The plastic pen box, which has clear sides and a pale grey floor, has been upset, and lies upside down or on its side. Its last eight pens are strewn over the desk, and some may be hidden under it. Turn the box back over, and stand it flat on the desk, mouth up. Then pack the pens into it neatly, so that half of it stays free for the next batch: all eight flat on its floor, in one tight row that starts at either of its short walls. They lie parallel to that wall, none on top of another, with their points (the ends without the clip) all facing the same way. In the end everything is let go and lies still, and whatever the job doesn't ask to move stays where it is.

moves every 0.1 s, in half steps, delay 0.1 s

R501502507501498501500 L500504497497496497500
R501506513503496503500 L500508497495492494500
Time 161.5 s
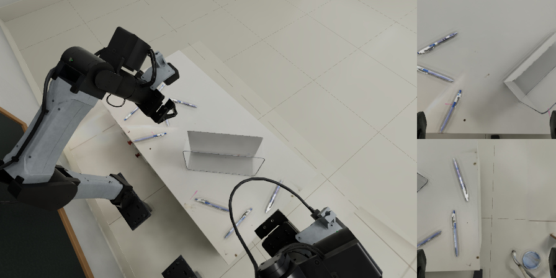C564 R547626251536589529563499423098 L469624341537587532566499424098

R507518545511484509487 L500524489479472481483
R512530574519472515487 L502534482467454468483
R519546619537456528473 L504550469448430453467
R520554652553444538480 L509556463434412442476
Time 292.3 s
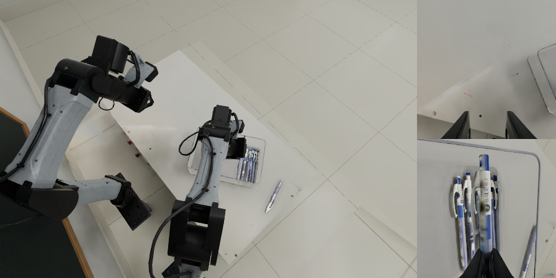C564 R530679322553584512584450477007 L454634350529587540582499443029

R483620497
R493592501
R503568503
R507540504506500500500
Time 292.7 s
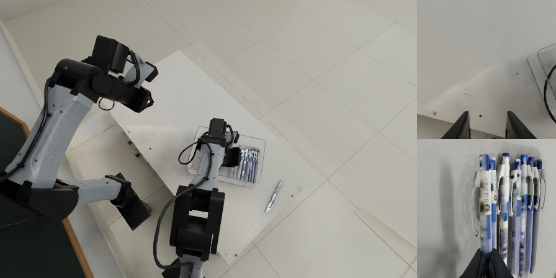C564 R528695321552585510584450478007 L454634350529587540582499443029

R507526502
R504518496
R502518490
R499518484
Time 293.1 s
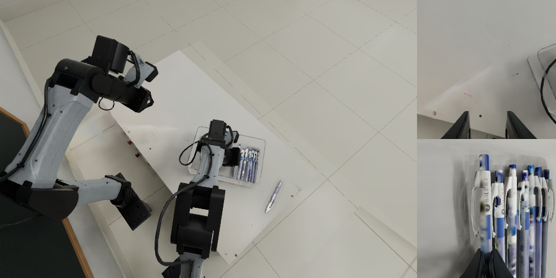C564 R528696323553584514584451476007 L454634350529587540582499443029

R500518483
R499518482493500501500
R500518483493500501500
R499516484
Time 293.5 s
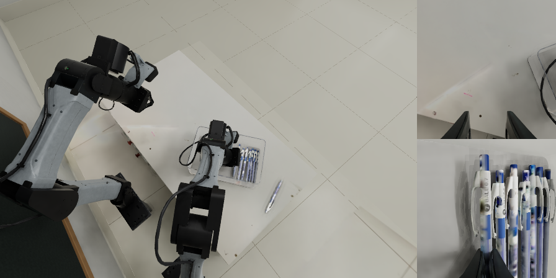C564 R528697322553584513584451477007 L454634350529587540582499443029

R500510489
R502504493
R500504494
R500504494
R500504494
R500504494
R500504494
R500502494
R500502494
R500502494
R502502496
R500502497
R500502497500500500508
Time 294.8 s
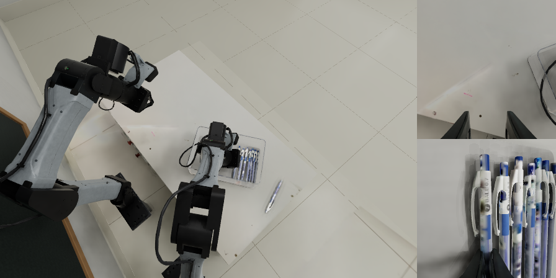C564 R528698322553584512584450477007 L454634350529587540582499443029

R500502497500500500508
R500502500501500501506
R494504500
R494504500
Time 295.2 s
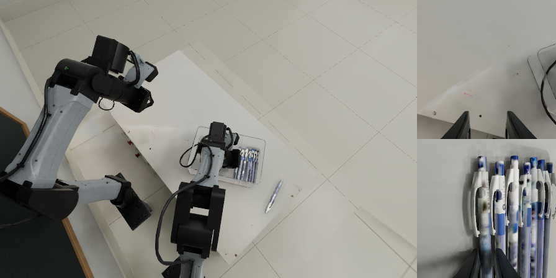C564 R529698321554583512583449477014 L454634350529587540582499443029

R494504500
R493498501
R493494501503498503500
R493464507510500502500
R490436512517500500500
R485392519526500498500
R485348531535500497500
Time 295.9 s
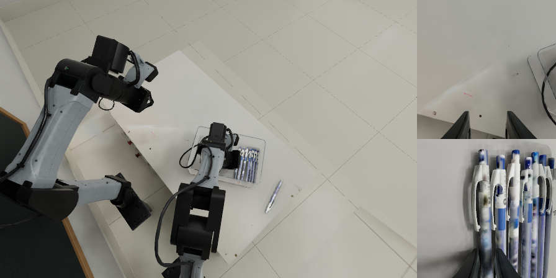C564 R528697319553584511584450478014 L454634350529587540582499443029

R496314531541500497500
R505302526538502500500
R530330491531506512505
R555364453523510525505
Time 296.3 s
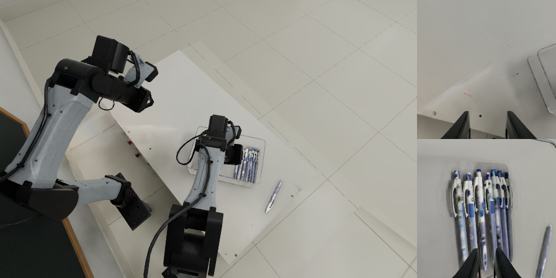C564 R529675321552583522584454471016 L454634350529587540582499443029

R583412405516514537507
R592438385514516547505
R587458382517516553507
R578472385515516557505
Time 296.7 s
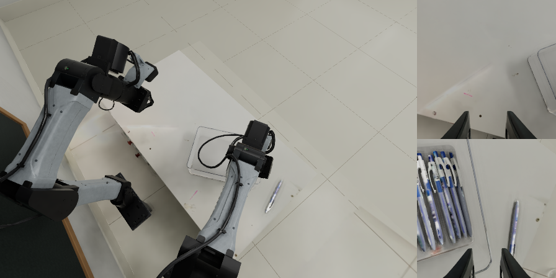C564 R548668300536592517586475455025 L454634350529587540582499443029

R558502410514512550505
R543518438515508539500
R522548479515500524500
R504572507511494514500
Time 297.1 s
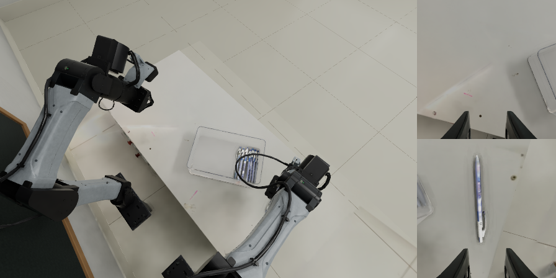C564 R560672282516598515582496443029 L454634350529587540582499443029

R498560521511492506500
R508530531513494496500
R517496539517494489500
R519480537516496488500
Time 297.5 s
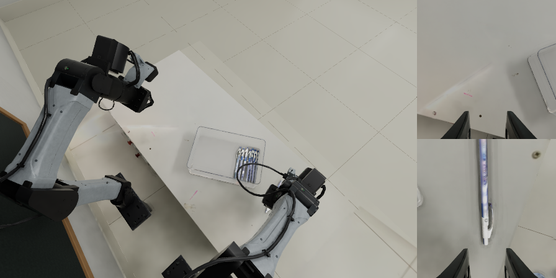C564 R557684281508599515583501444029 L454634350529587540582499443029

R515478533512496489500
R513478529510496490500
R512478527510496490500
R512478527510496490500
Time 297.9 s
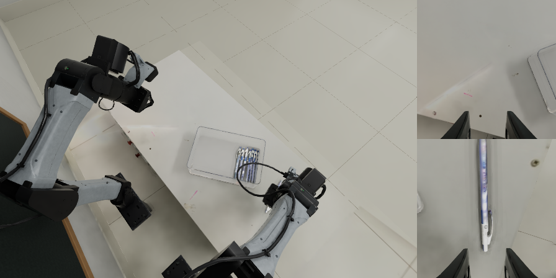C564 R558684281510598516583501445029 L454634350529587540582499443029

R511478523509498492500
R508480520507498493500
R505482517506498495500
R504484513504498496500
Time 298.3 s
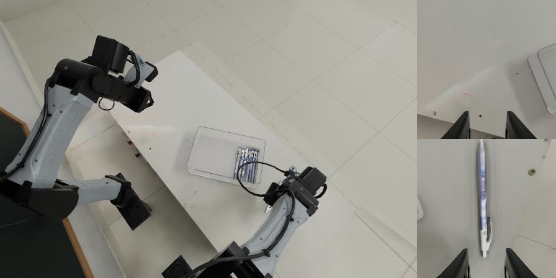C564 R559683283512598519584500445029 L454634350529587540582499443029

R503488506
R501490501
R500494500
R499494499
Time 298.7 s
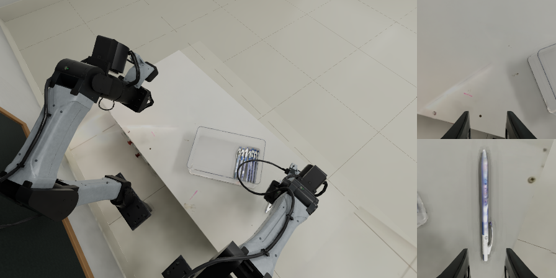C564 R559682285513597520584500446029 L454634350529587540582499443029

R499496499
R499496499
R499496499
R499496499
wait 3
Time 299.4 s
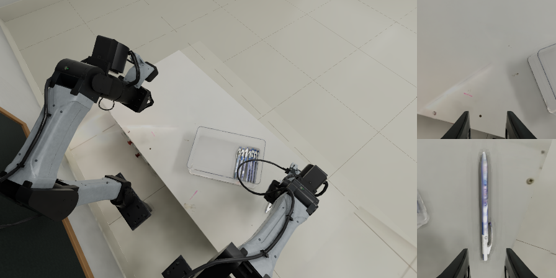C564 R559681284513597520584500446029 L454634350529587540582499443029

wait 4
R501508501
R503516503
R507548513
R511580520
R511604520
R508622517497502506500
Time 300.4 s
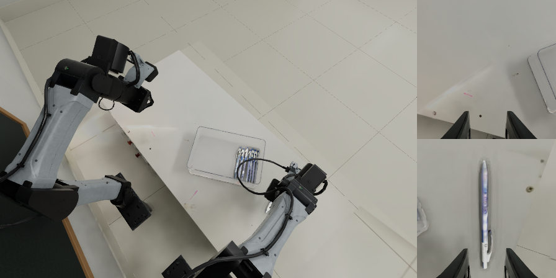C564 R561685287515596522584499446029 L454634350529587540582499443029

R507604510496502504500
R507580510
R505556509
R503550503
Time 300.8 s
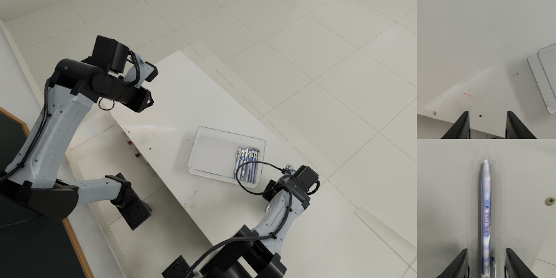C564 R562694289515596522585499447029 L454634350529587540582499443029

R497548494496504504500
R495546491496504507500
R492544488494504508500
R492544488494504508500
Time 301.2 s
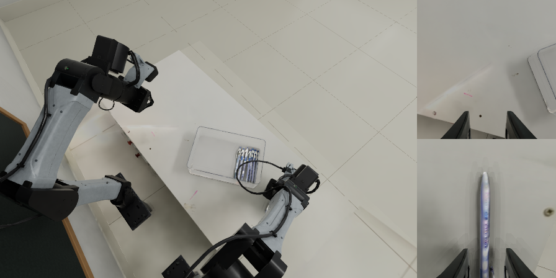C564 R563695290516596523585499447029 L454634350529587540582499443029

R490544487494504508500
R490544487494504508500
R490538487493504507500
R495524491496504504500
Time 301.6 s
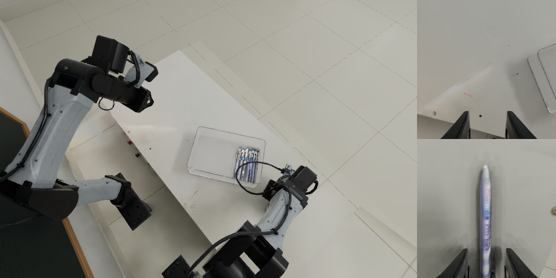C564 R561699289513597521584500446029 L454634350529587540582499443029

R501506499
R501504499
hold
R501504499
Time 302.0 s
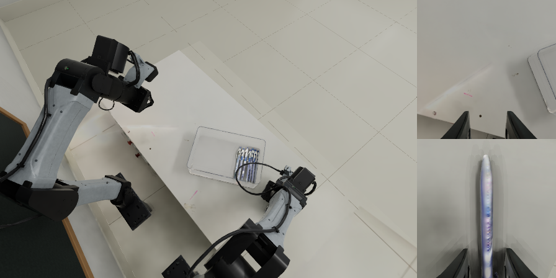C564 R561700289513597521584501445029 L454634350529587540582499443029

R501504499
hold
R501504499
R501504499
R501504499
R501504499
hold
R501504499500500500477
R500504497500500500477
R499504496499498501488
